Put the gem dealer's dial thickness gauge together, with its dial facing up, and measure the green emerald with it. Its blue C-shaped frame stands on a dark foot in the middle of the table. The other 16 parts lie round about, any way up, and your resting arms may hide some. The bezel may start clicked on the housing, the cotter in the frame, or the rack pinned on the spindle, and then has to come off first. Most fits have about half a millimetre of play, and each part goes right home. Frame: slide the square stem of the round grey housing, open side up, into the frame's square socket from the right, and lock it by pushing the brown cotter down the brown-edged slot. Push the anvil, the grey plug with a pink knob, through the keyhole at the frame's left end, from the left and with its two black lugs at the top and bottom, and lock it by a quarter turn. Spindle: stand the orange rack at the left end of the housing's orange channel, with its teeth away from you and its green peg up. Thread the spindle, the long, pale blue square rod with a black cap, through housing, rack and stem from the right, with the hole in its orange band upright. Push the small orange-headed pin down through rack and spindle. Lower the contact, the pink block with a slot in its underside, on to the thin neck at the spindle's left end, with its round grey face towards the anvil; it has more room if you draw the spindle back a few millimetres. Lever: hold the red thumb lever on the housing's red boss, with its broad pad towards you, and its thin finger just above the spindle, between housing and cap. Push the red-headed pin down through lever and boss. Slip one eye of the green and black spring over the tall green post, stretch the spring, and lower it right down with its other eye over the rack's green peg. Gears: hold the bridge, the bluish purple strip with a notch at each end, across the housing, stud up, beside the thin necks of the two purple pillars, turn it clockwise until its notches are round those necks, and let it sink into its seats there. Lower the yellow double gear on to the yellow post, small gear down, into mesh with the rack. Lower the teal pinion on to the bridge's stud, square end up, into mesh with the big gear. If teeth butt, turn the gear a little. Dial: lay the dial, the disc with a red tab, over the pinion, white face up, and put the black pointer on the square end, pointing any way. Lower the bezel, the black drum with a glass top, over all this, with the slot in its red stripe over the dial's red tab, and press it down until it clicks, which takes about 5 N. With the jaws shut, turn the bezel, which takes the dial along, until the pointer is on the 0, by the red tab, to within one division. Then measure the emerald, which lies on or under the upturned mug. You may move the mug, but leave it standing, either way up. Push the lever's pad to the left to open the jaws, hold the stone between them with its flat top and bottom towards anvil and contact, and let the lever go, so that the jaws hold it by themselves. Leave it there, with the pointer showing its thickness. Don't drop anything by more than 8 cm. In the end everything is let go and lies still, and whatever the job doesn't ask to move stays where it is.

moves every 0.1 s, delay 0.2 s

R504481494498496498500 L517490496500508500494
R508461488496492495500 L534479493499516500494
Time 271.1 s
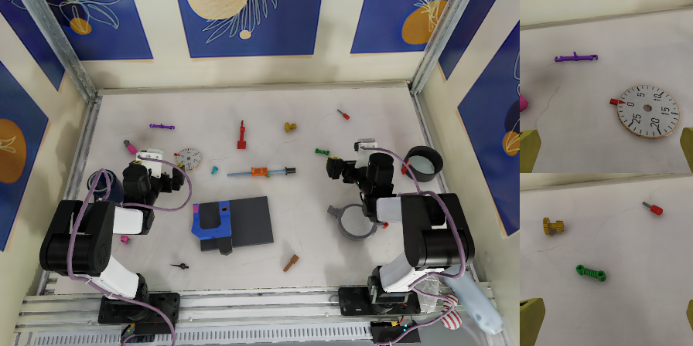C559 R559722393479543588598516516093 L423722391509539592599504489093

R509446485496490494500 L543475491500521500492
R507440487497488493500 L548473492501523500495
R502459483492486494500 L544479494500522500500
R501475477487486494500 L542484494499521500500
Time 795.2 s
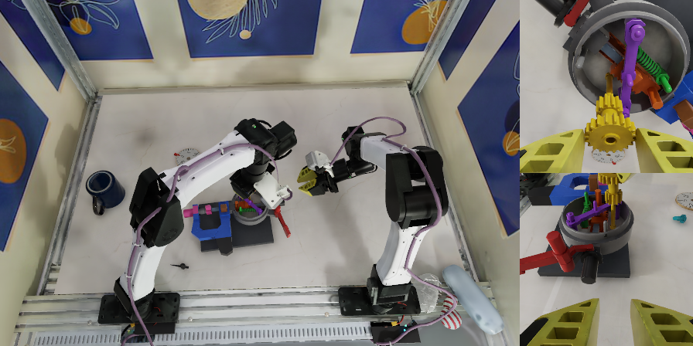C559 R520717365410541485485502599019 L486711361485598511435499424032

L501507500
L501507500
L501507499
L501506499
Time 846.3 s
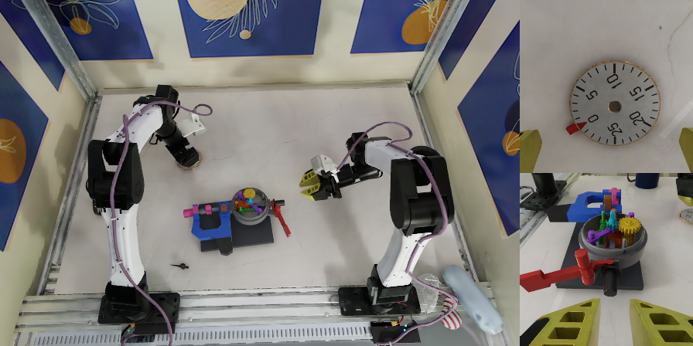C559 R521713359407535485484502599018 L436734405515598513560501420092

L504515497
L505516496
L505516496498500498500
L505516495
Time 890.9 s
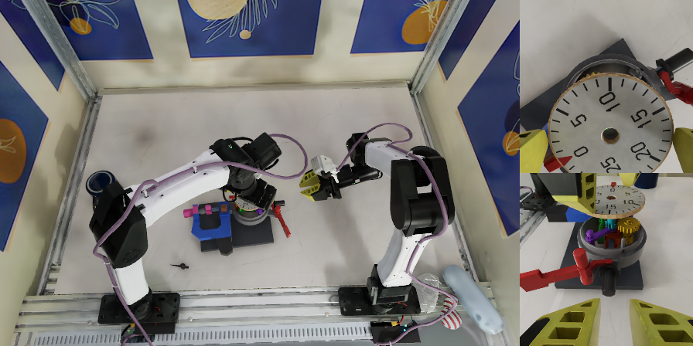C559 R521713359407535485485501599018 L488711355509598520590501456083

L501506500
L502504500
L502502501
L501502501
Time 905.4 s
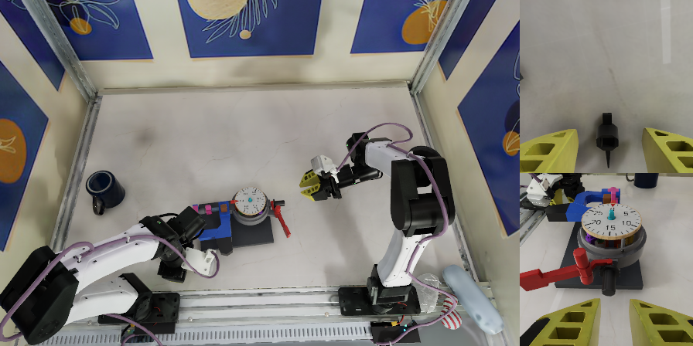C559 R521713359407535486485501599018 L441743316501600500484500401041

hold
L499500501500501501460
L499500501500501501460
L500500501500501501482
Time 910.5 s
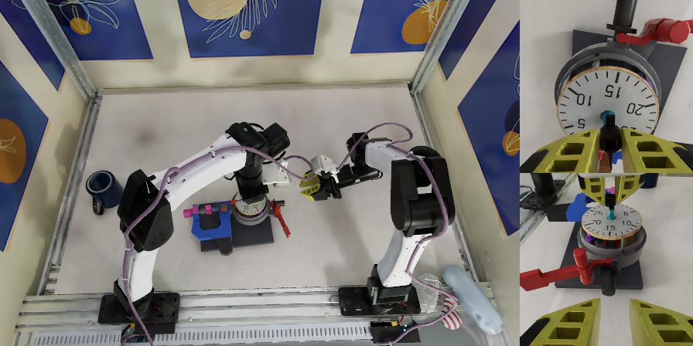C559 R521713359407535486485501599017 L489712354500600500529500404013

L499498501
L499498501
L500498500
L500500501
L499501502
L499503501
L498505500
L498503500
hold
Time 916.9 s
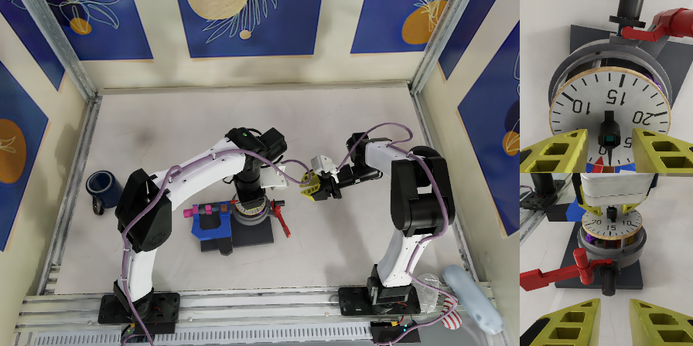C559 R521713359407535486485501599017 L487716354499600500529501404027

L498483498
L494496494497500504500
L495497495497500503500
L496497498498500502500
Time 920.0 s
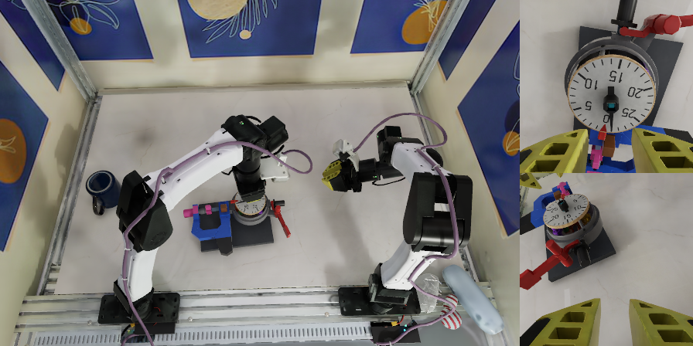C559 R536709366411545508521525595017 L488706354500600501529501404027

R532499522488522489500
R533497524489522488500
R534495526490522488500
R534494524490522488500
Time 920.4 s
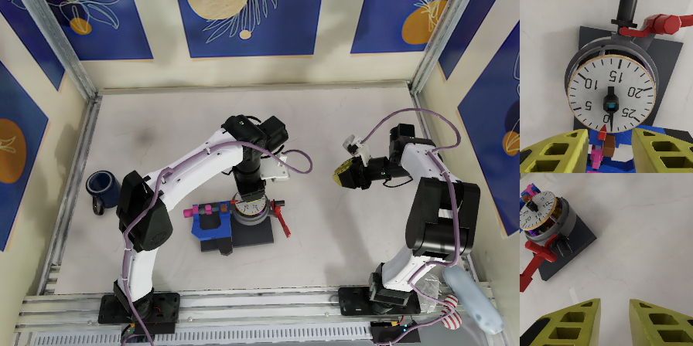C559 R545710370419556518544539581017 L488706354500600501529501404027

R535495522489523488500
R535495521488523488504
R535496520487524488500
R536497519487524489500
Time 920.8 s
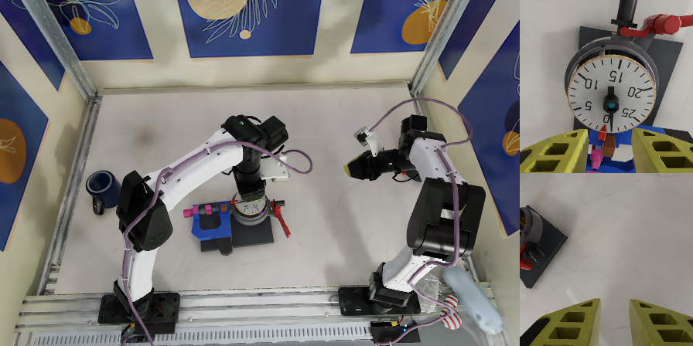C559 R554710375429566526563542565018 L488706354500600501529501404027

R536499519486524489500
R537502518485524489500
R537505519484524489500
R538509518483525489500
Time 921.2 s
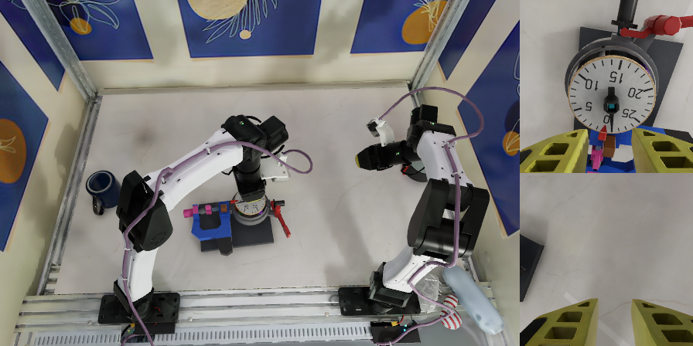C559 R563707380442575531579542545020 L488706355500600501529501404027

R539510517483525489500
R540509517484525489500
R540508517484525488500
R540509517484525488500
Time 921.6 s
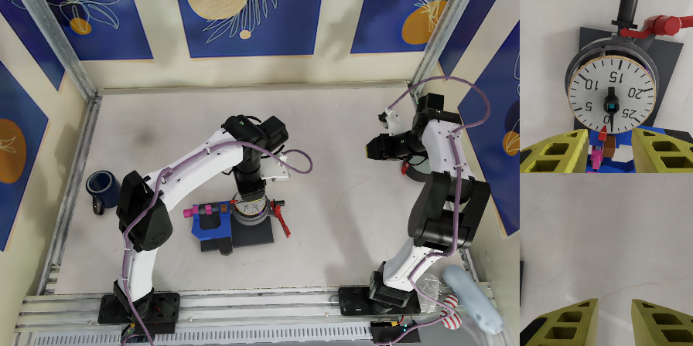C559 R572707384455584531589540522020 L488706355500600501529501404027

R540509516484525488500
R540510515484525488500
R541510514483525488500
R541511513483525488500
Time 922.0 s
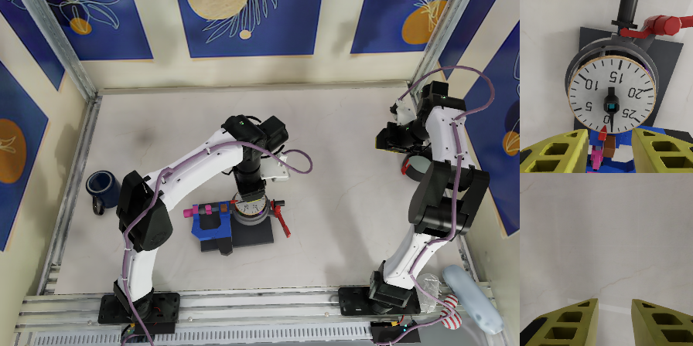C559 R579707389467590527594535500020 L488706355500600501529501404027

R541511512483525488500
R541512510483525488505
R541512509483526487505
R540513508483525487500
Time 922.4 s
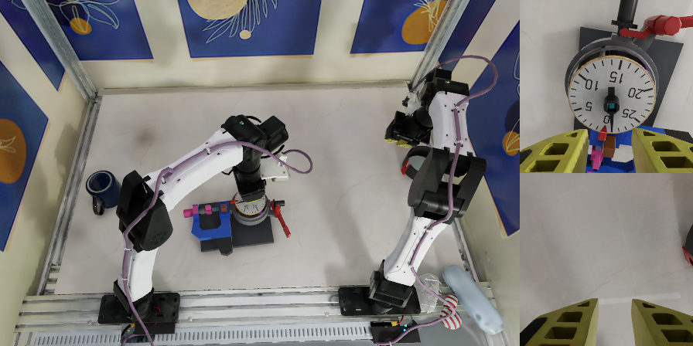C559 R590708394480596519593524473022 L488706355500600501529501404027

R537514505483523488500
R532515501485519490500
R525518496488514492500
R519520494490510493500
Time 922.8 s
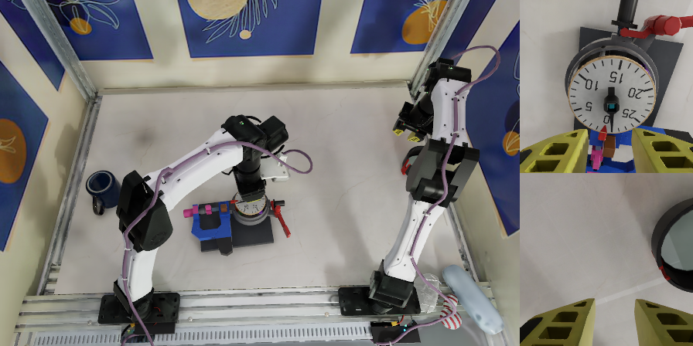C559 R598709400491599510587513452025 L488706355500600501529501404027

R515520496493507493500
R514521500494506494500
R514523501495505494500
R514526502495505494500
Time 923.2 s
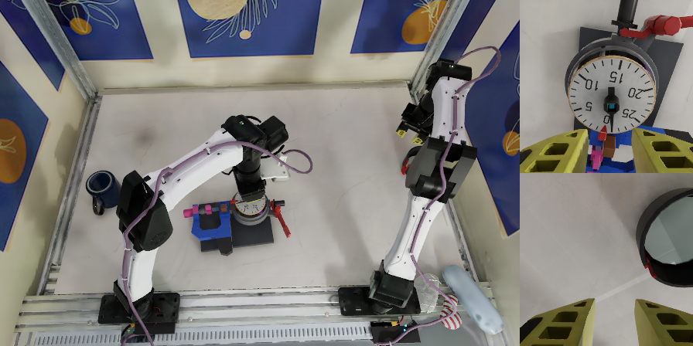C559 R601711398494600505583508445025 L488706355500600501529501404027

R514527502495504494500
R514525504496504494500
R514522506497503494500
R514520506498503494500
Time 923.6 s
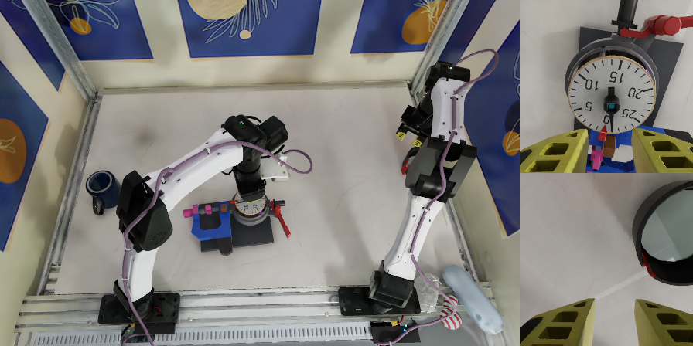C559 R601713397494600502582506443025 L488706355500600501529501404027

R514518506498503494500
R514517506498503494500
R513517506498502494500
R511515505499502495500
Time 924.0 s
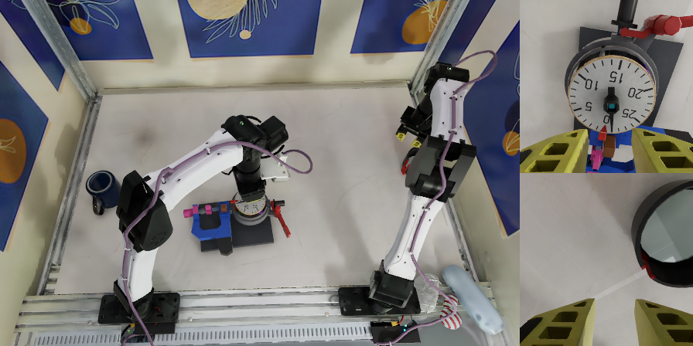C559 R602714397495600501581505442025 L488706355500600501529501404027

R509508504500501496500
R505502502
R503500501
hold
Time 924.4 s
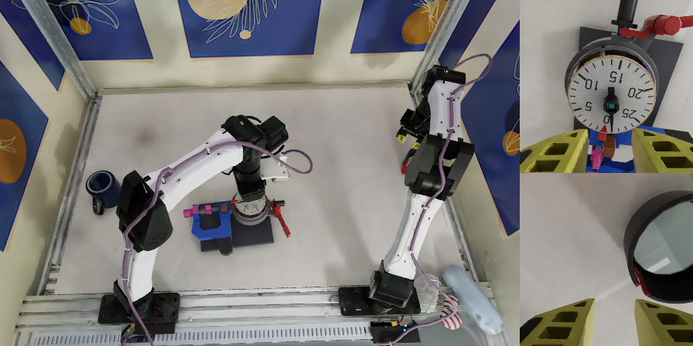C559 R604718399499600500581501441025 L488706355500600501529501404027

hold
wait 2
R504506503502499500500
R510513507504498499500
R512518506503497499500
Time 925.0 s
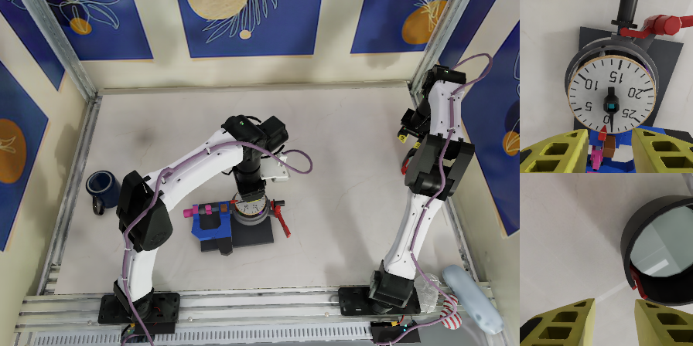C559 R605718399500600500581500441025 L488706355500600501529501404027

R513519506503497499500
R508518505503496499500
R504520503502496500500
R501514502501496500500
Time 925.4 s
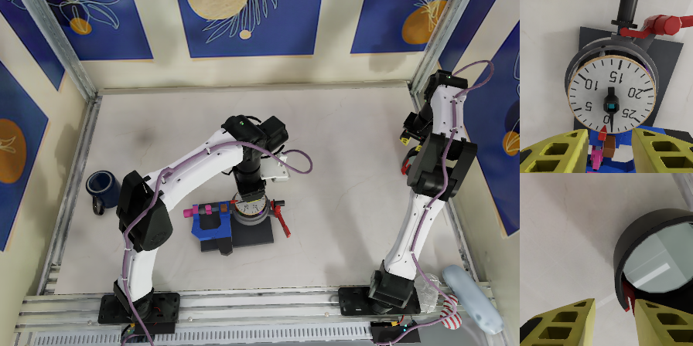C559 R608722400501600502580500440025 L488706355500600501529501404027

R500510504502496500500
R500509503502497500500
R499509501501497500500
R498508500500497500500
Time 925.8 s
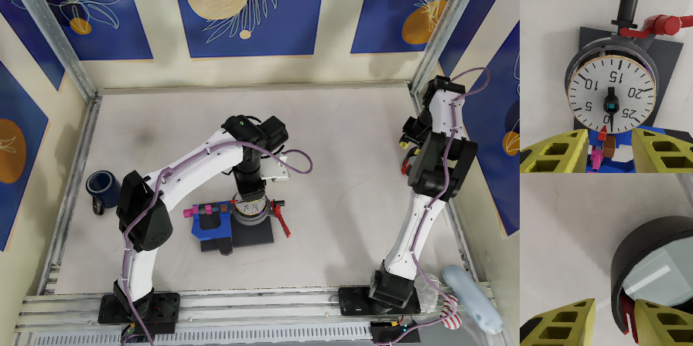C559 R609728400501600502580501440025 L488706355500600501529501404027

R499506501501497500500
R499506501501497500500
R498507499500497501500
R498507499500497501500
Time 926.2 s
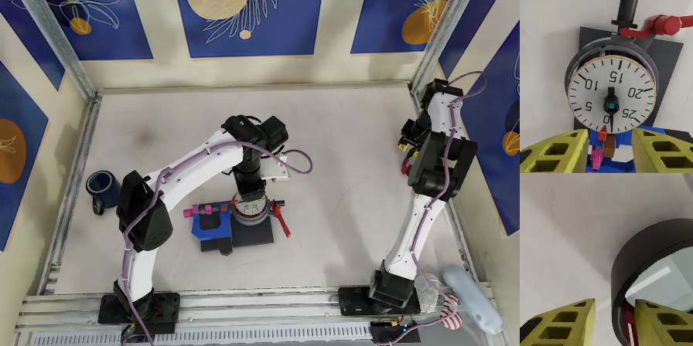C559 R609730400501600502580501440025 L488706355500600501529501404027

R498507498499497501500
R498505498499497501500
R498504499500497501500
R498503499500497501500
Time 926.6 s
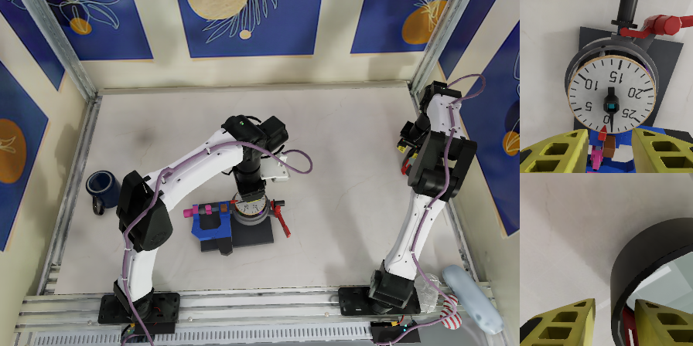C559 R609732399501600502580500440025 L488706355500600501529501404027

R498503499500497501500
R498501500500497501500
R498501499500497501500
R498501499
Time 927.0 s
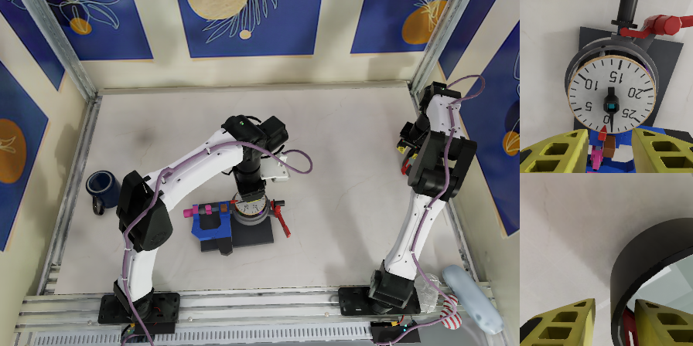C559 R609733399501600502580500440025 L488706355500600501529501404027

R498501499
hold
R499499501
R499499501
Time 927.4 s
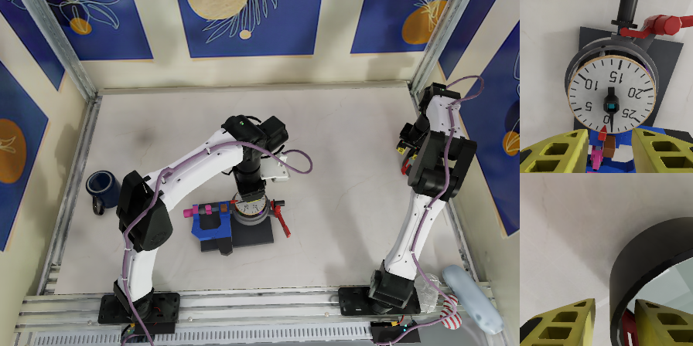C559 R609734399500600501581500442025 L488706355500600501529501404027

R499498501
hold
hold
R499499499500500500475
R498499498499500500475
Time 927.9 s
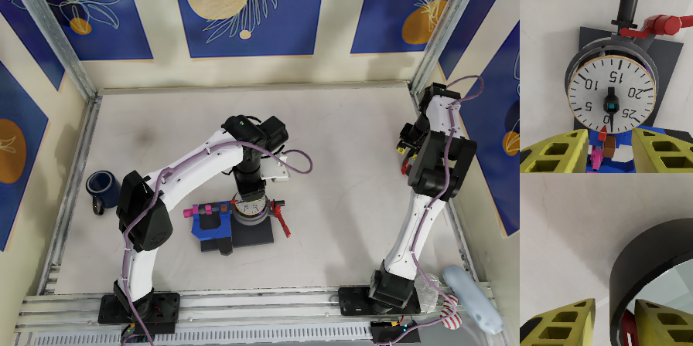C559 R609734399500600501582500442025 L488706355500600501529501404027

R498492496498500501492
R497486494498500501494
R495476496499500500494
R494467500501500499494
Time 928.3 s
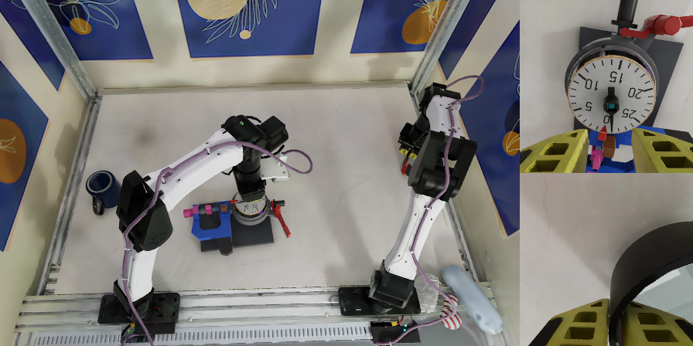C559 R609734399500600501582500442006 L488706355500600501529501404027

R495468502
R496474500
R496479498
R496481498
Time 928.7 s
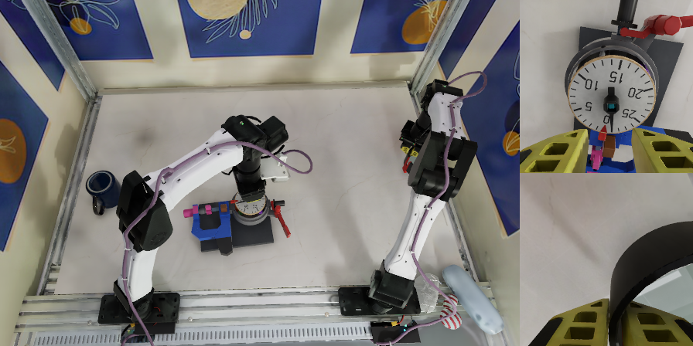C559 R609731399500600501582500442006 L488706355500600501529501404027

R496481499
R496481500
R497482501
R497483501
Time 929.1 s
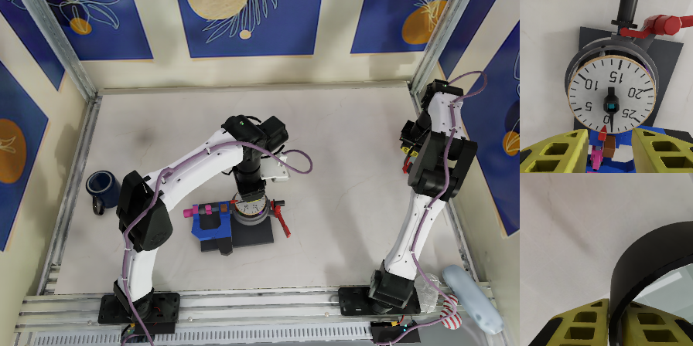C559 R609730398500600499582500442006 L488706355500600501529501404027

R497487501
R497490501
R498496502
hold
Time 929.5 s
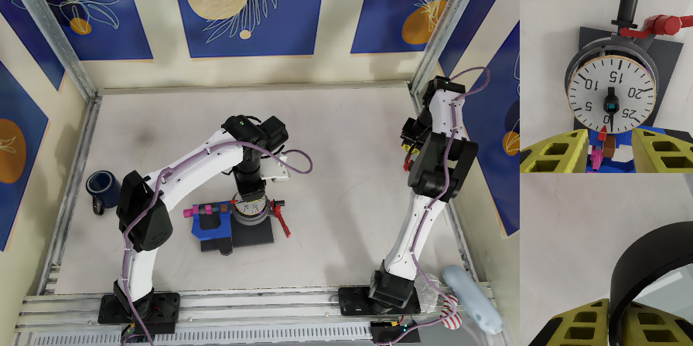C559 R608727398500600500582500443006 L488706355500600501529501404028

R501503501
R501503500
R501503500
R501503500
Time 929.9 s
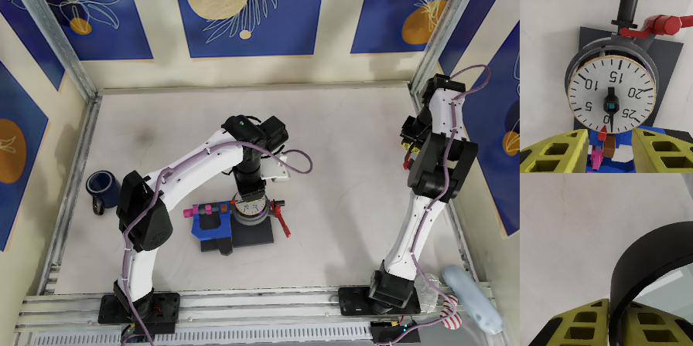C559 R608725398500600502582501442006 L488706355500600501529501404028

R501503500
R501503500
R501503500
R501502500
R501502500
R486498500504496505494 L499500503497493499500
R471494499509492509495 L498501506494486497500
R471493499509492508495 L498500507495486497500
R465486504514489509495 L498499508493483495500
R461484509518486511495 L499496507491481494500
R468489507515488509495 L501495504492484494500
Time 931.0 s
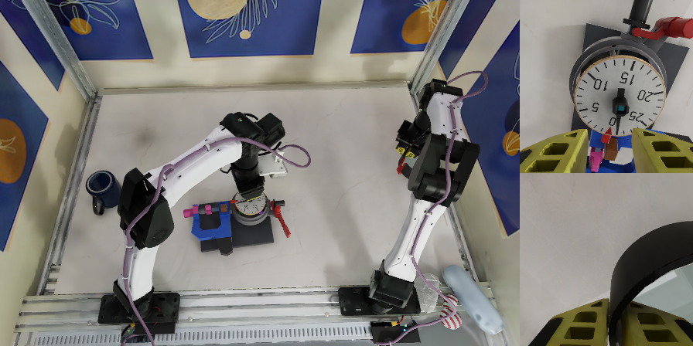C559 R602725395494600503583507444006 L487708357501600499537499407028

R464489508516487510495 L500496504491482494500
R460489510518486511495 L499497503489480494500
R466492508515487510495 L500496502491483495500
R462488508517486511495 L500496504490481495500
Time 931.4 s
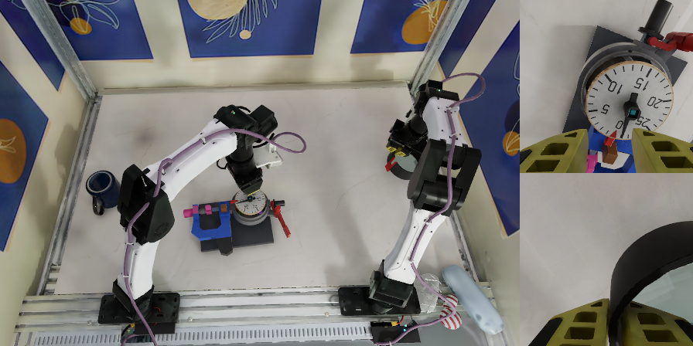C559 R592722395484598514586521453006 L486708360507600494550491414028

R460487510520485512495 L500496503489480495500
R466490507516487510495 L501496502490483495500
R462487509518486511495 L499496503489482495500
R458486511520485512495 L499496503488480495500
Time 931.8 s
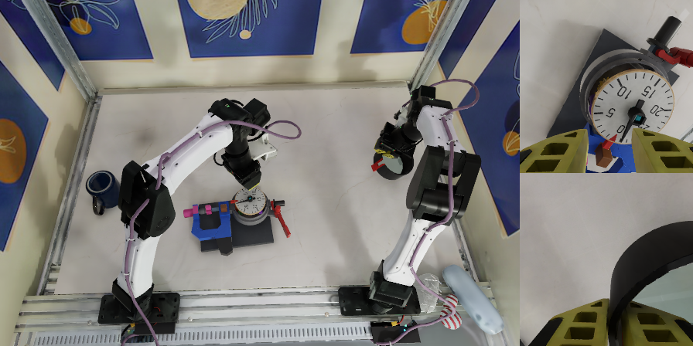C559 R581720394472593522587534464006 L486708362512599489563483424028

R465489507517487510495 L501495502489484495500
R461486508519486511495 L500496503488482495500
R458485509521486513495 L500496503487480495500
R465487508518488511495 L501495501489484496500
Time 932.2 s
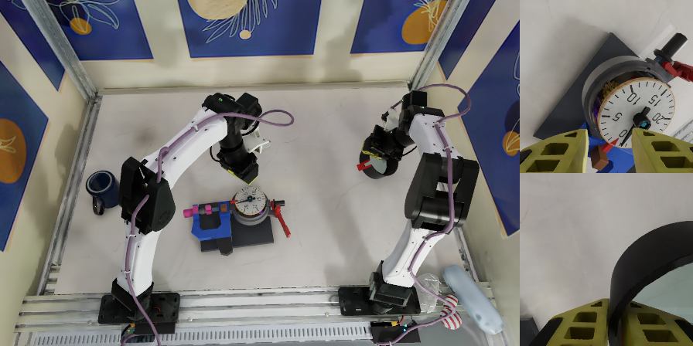C559 R571718393461587529586546477006 L485708365518597484573475437028

R461485508519486512495 L500495502488482495500
R458483510522485513495 L501495503487480495500
R465486507519487511495 L501495502489484495500
R460484507521486512495 L501495504487482495500
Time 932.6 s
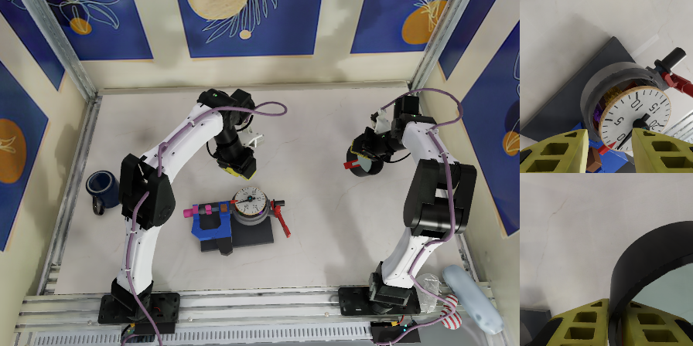C559 R561717393450579534582556489006 L484709367525595479581468451028

R457482508523486513495 L501495504486481495500
R464483507520488511495 L502495502488484495500
R460481507520487513495 L501495503487483495500
R458479508522487515495 L501495503485481495500
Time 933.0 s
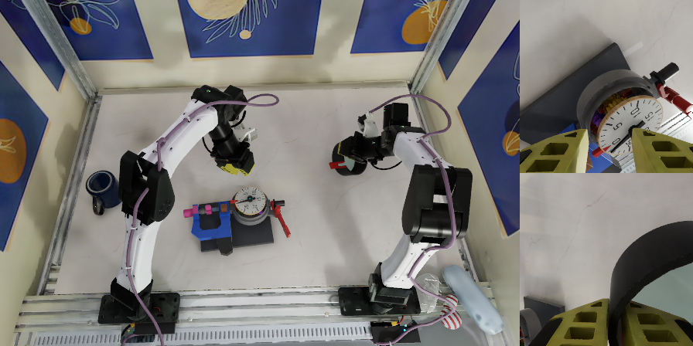C559 R550716392439570537577564505006 L483709370532592476586462468028

R466482506519489513495 L502495502487484495500
R461481504520487514495 L501496503486483495500
R458477505523487515495 L501495504485481495500
R465480504520489513495 L502495503487484495500
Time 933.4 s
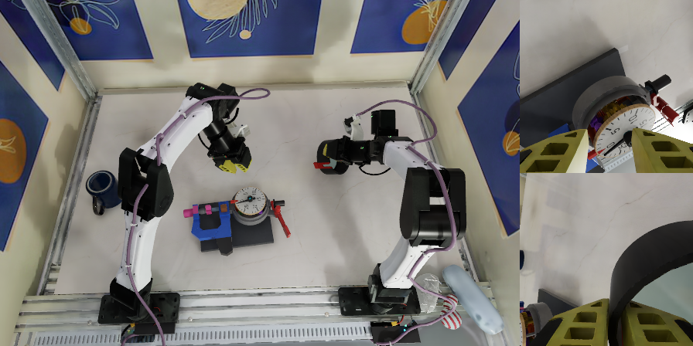C559 R540716392429559538569570519006 L483709372538588473589457484028

R460480502520487514495 L501495505485483495500
R458477504522486516495 L501494506484481494500
R466481504519488513495 L502494504487485495500
R462486501519487514495 L501494504485483495500
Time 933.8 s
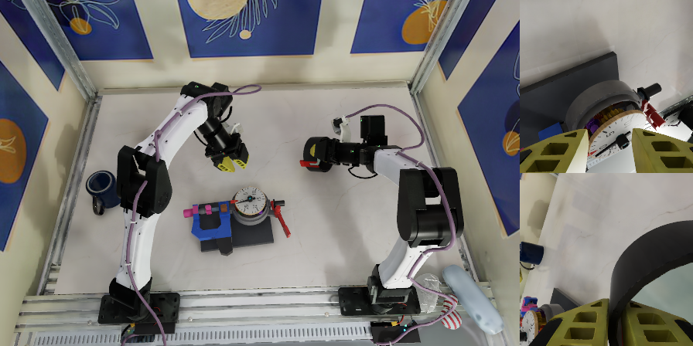C559 R530713392420546539559573534006 L482710374545584471588453502028

R460492501519486515495 L502494505484482494500
R467497499515488513495 L503495504486485494500
R463495497517487513495 L502496506485484494500
R461489497520487515495 L502495507484482493500
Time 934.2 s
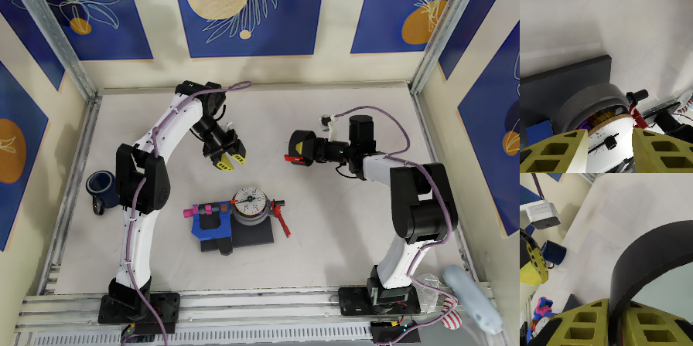C559 R520710393413533537548573548006 L481710376551580469586452518028

R468490497518489512495 L503495506486485494500
R465493494519487513495 L502496508485484494500
R463491493520487514495 L503498509483483493500
R470492495518489512495 L504498507486486494500
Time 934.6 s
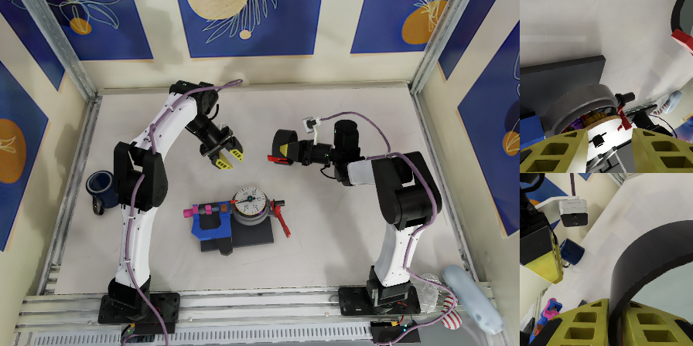C559 R509710392407520530535572560006 L480710378558575469580452535028

R481490496515492509495 L503497510485484493500
R493482500514495507495 L502496511484482492500
R498482503513497505495 L501497512480480491500
R498489502511498503495 L500500513478479491500
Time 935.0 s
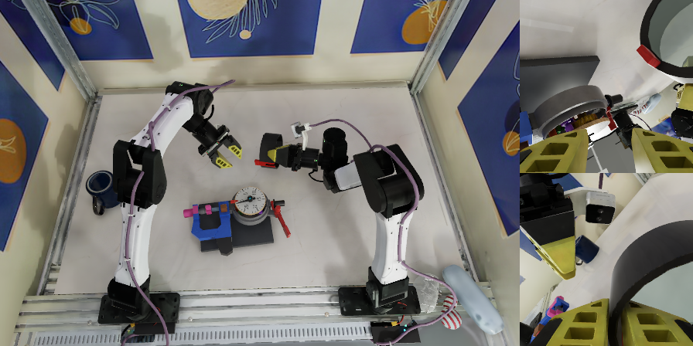C559 R500712390403509523522570568006 L480710381565569469572455552028

R499493502509498503495 L501502513477479491500
R499495502508498502495 L502501512476480490500
R500497501506499501495 L503500512476480489500
R500497501504500501495 L504500513476480489500
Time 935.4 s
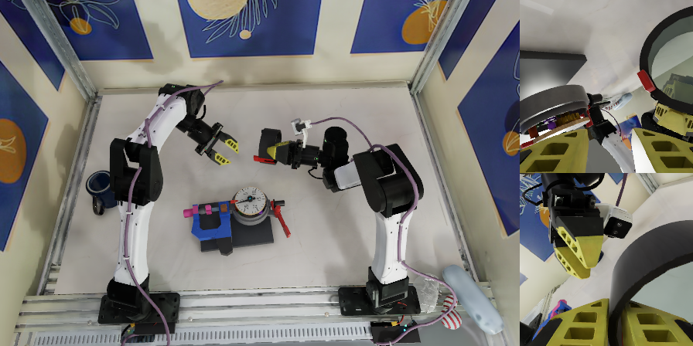C559 R499709390402505522519566572006 L478711385575560472558462572028

R501497501 L507502512476481489500
L511502512478483489500
L511501510482486490500
R500502500 L511500509484488491496
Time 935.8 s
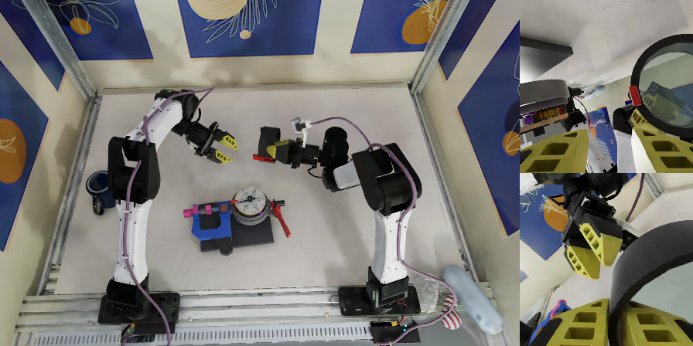C559 R499708390402503521518563575006 L479713388583550475542474587028

R500502500 L510499508486490491500
R500502500 L511497507487490491500
R501502501 L511497507488491491500
R500502500 L511495506489492492500
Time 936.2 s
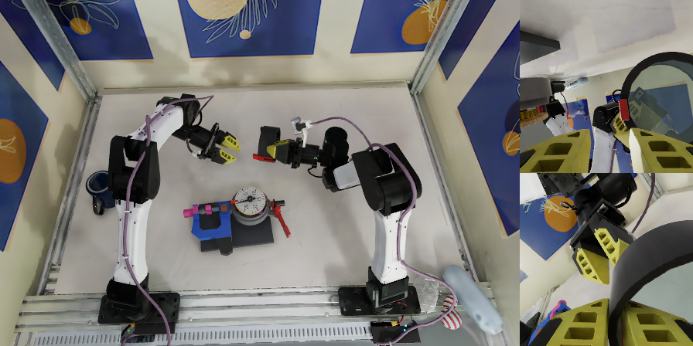C559 R499707391402502521518563576006 L481715390588543478531484594024

R500502500 L509488506494494493500
R500502500 L506485504496497493500
R501502501 L505483502498498494500
R501502501 L505481501499499494500
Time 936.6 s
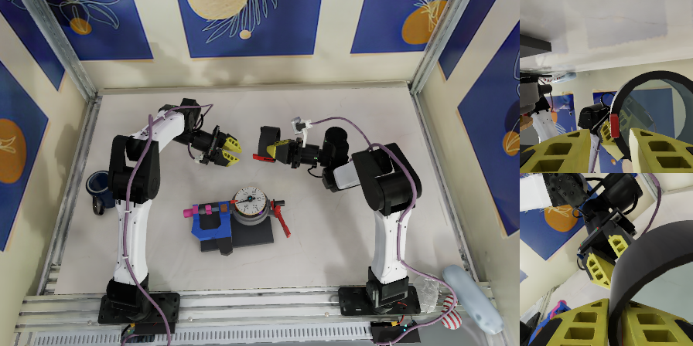C559 R499707391402502521518563576006 L482719392590539481523492597024

L504482501499499495500
L504482500499500495500
L503484499500500495500
L503485500500500497500
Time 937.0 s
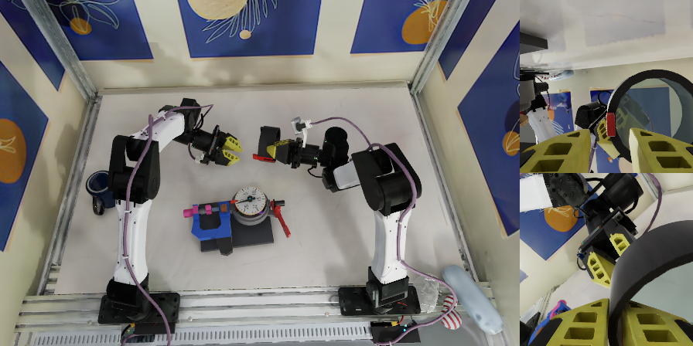C559 R499707391402502521518563576006 L482719392591538482522493597024

L502488500
L501490500
L501492500
L501495500
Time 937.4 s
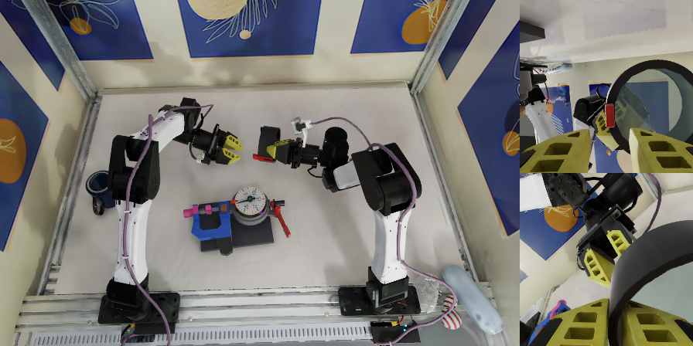C559 R499708391402502521518563575006 L483716392592535482522494597024

L500498500
hold
L500502499
L500503499
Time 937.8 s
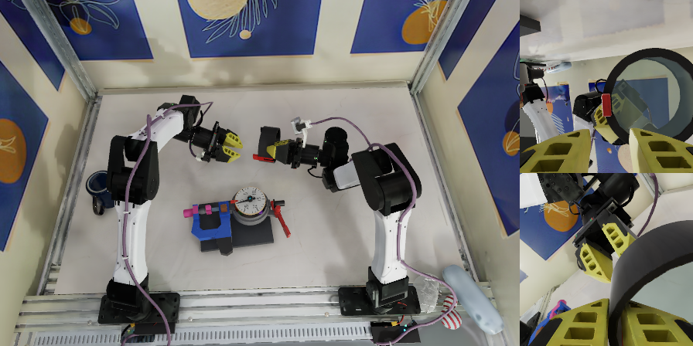C559 R499708390402503521518563575006 L483714393592534482522492597024

L500503499
L500503499
L500503499
L500503499
L500503499
L500503499
L509504500499500499500
L516505500497500498500
L516505500497500498500
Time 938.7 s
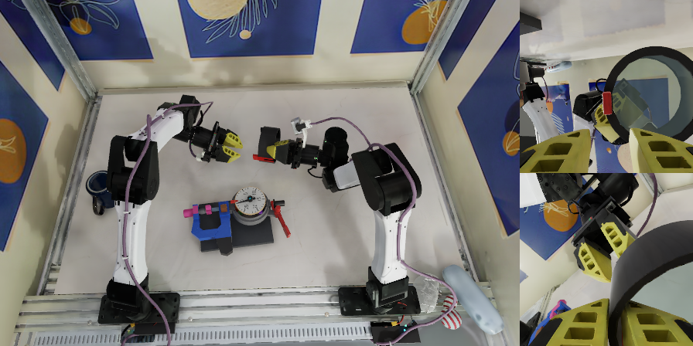C559 R499708390402503521518564575006 L483714392592534482522493597024

L516506499497500498500
L513507500497499498500
L511508500497499498500
L508506501
